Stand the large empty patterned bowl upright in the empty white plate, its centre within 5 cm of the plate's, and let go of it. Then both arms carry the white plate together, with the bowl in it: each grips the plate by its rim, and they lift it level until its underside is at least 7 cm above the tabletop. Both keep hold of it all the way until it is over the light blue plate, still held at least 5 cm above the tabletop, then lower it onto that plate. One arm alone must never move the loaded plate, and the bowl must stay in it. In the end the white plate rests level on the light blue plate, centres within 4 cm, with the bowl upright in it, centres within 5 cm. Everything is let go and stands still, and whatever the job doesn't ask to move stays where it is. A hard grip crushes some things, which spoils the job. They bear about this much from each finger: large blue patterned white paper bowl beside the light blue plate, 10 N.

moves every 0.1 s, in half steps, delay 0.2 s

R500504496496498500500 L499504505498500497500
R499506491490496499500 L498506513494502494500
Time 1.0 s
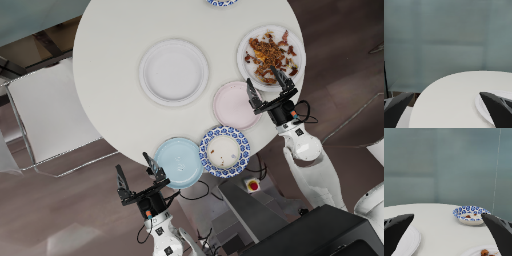C585 R552695312451494587587499549072e611685181 L454690244453506588588497547072e537677127

R500510479482492497500 L495510528491504489500
R502514471475490496500 L494514538489504485500
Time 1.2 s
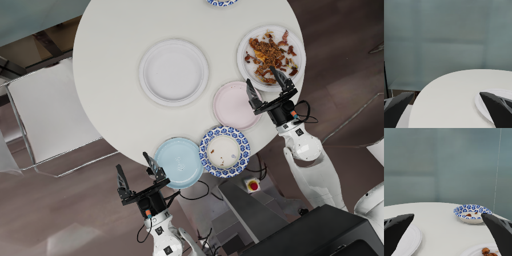C585 R551696311450496587587501550072e611685180 L454691245454508588588496547072e536678127

R502520460466486497500 L493520552484506479500
R501524453460482495500 L492526562481508474500
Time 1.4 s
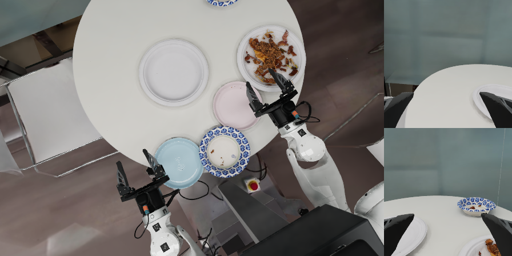C585 R551697309447504585585504552072e613683179 L453693248455514588589494546072e534680129

R503524450455480494500 L489524569481508474500
R502524448455480494500 L488528571480508472500
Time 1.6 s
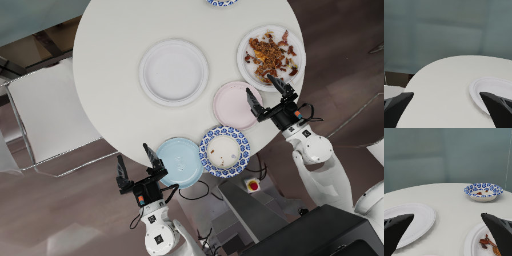C585 R551701304443516580582510556072e616681177 L453697253459525588589489544072e529684133

R502522448455480494500 L488528571479510471500
R502526448455480494500 L486530572477510472500
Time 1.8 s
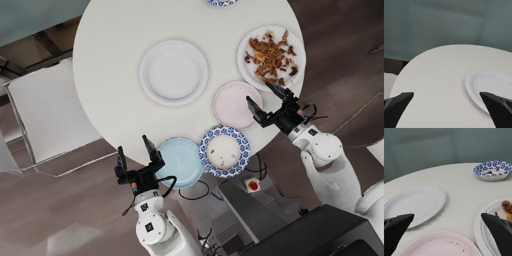C585 R551704299438531572578519560072e619680177 L452700260465536587589483543072e523689140

R503522452455480494500 L485530571477508472500
R502524451455480494500 L489530573477508472500
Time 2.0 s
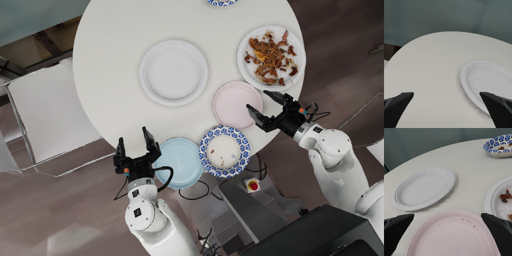C585 R551708293433544560574528561072e622680178 L451704267473547584588477541072e515693150

R503522452456480495485 L486532572477508472484
R502526451456480495485e644464618 L487548570469510470484e306440535
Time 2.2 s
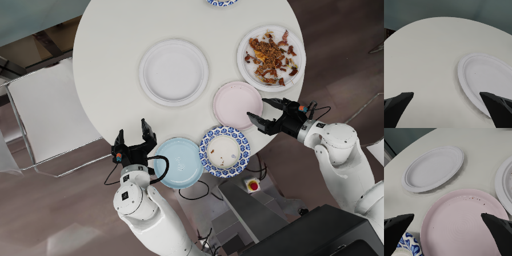C585 R551711287431556546570538561072e626681182 L450707274480555581586471541072e506694158

R506536446453476490476e657438645 L483556574465512467475e322426567
R505544433445474488484e637422659 L478556575462510466483e347416590
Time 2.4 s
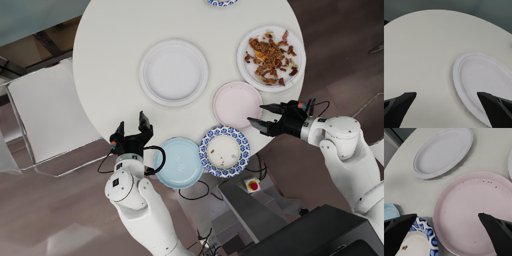C585 R551712282428561533566547559062e633681190 L450708280488560579585465540062e492692160

R509546431440474488476e604420662 L473550569466508469475e380412601
R510546432440474488484e572426654 L474540563472508475482
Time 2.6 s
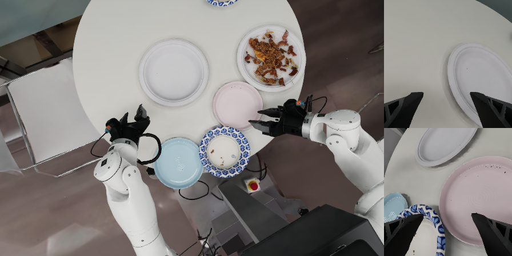C585 R550714278427565520563554556047e646676201 L450713287500569572582459540047e476685167

R511540447452478488491e539442625 L483534551478506478490
R509530467467484491500 L484526541483504482500
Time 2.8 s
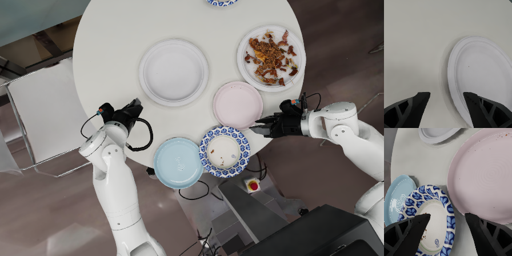C585 R550718271428569499559563550033e655669215 L448718295510576564578454542032e465676177

R503518477479490496500 L487522526487502489500
R502512487486494496500e507468549 L488514516490502494500
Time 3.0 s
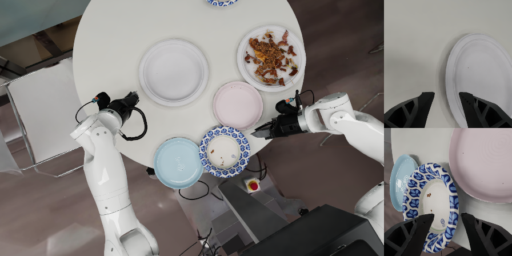C585 R551721266431570483558568544028e658664227 L447720300518579558575451544026e460669186

R500504493495498499500e508472534 L498508508
R503504498 L497502502
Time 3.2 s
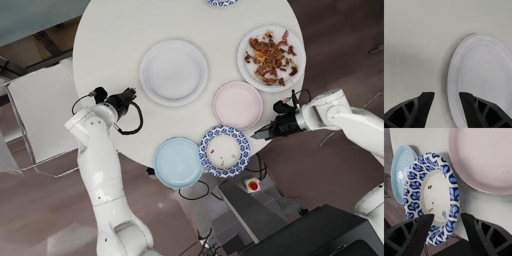C585 R551723264432570476558570541028e658662232 L446722302521581555574450545026e458664191

hold
hold
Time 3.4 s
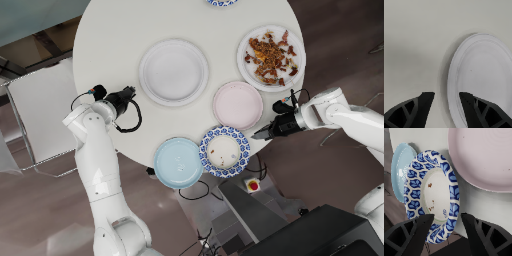C585 R552723263433570475558571540028e659660235 L446723303522581554574450546026e458662193

hold
hold
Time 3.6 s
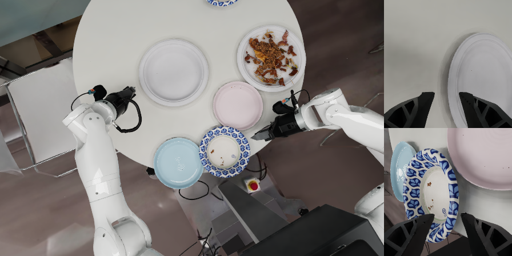C585 R552723263433570475558571540028e659660234 L446723303522581554574450546026e458662193

R496508500
R492516498
R487530494e495492528
R482542492e493494536
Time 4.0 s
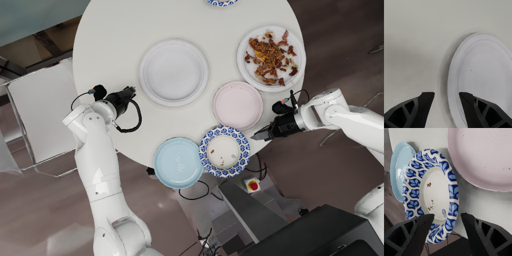C585 R551724263433570475558570541028e659660235 L446723303522581554574450545026e458662193

R482544489
R477536488
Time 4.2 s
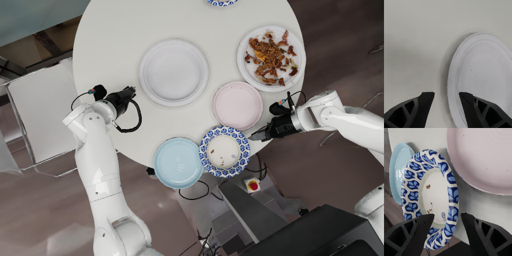C585 R549727263432569476558571541028e658660237 L446723303522581554574450545026e458662193

R476528491e484512521
R476526491e486504529
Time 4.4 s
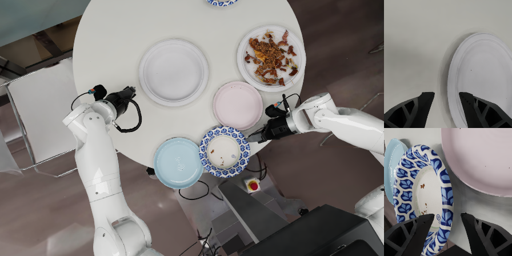C585 R547731262433570475558571541028e657661239 L446723303522581554574450545026e458662193

R484520493
R490516494
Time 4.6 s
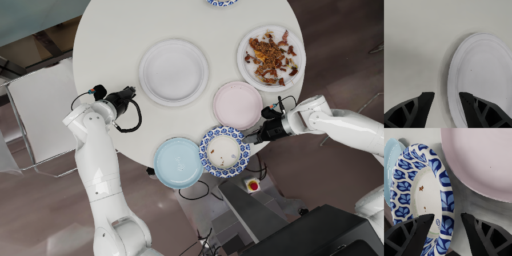C585 R545734261432569475558571540028e656663240 L446723303522581554574450545026e458662193

R497508499499500498494e496496514
R500504500499500498494e499492514
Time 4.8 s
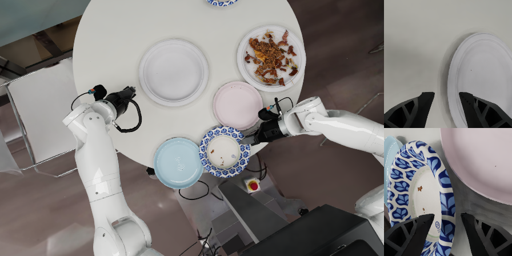C585 R543736260432569475558571541028e655663242 L446723303522581554574450545026e458662193

R501502502500500500488
R502502499500500500488
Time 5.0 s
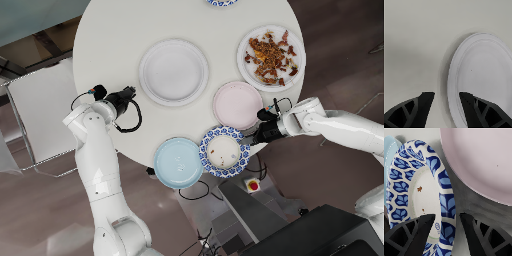C585 R543736260433569475558571540024e654663242 L446723303522581554574450545026e458662193

R502504499499500498490
R502504499499500498495
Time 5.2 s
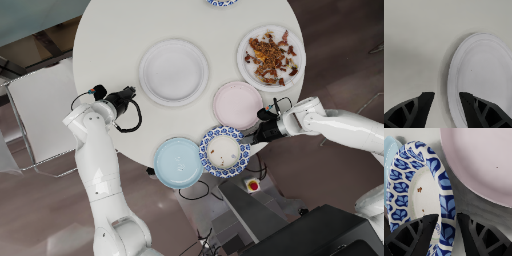C585 R543736260432569475558571540016e654663243 L446723303522581554574450545026e458662193

hold
hold
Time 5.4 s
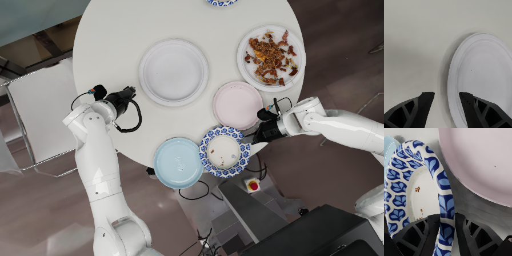C585 R543736260433570475558571540009e654663243 L446723303522581554574450545026e458662193

hold
hold
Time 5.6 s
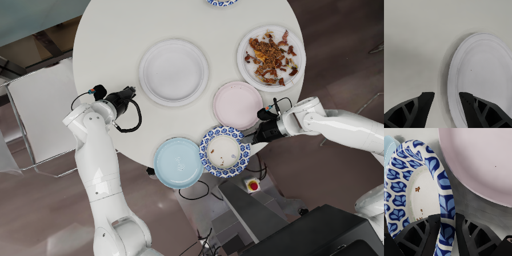C585 R543736260433570475558571540009e654663243 L446723303522581554574450545026e458662193

R500490500
R500480500
R499456503
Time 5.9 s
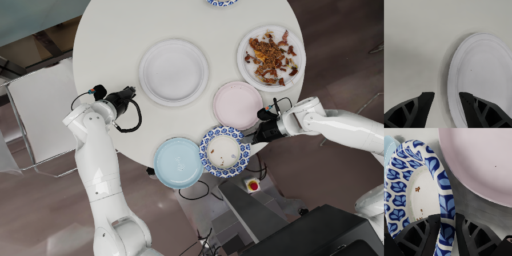C585 R543736260433570475558571540009e654663243 L446723303522581554574450545026e458662193

R499438503e516448532
R494430510e512444537
